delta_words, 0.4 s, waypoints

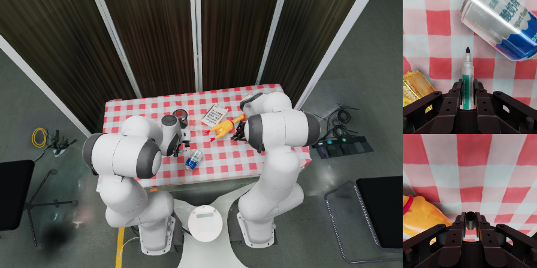R 176 1189 626, -56 83 -7, 11 -1 -99, 14. L -163 1193 541, -1 100 -1, 11 0 -99, 14. Camera 1254, -2 88 48, 100 2 0

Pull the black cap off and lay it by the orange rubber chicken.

R right 3 down 26 away 3 tipaway 0 close 14 L left 3 down 24 near 1 tipaway 0 close 14
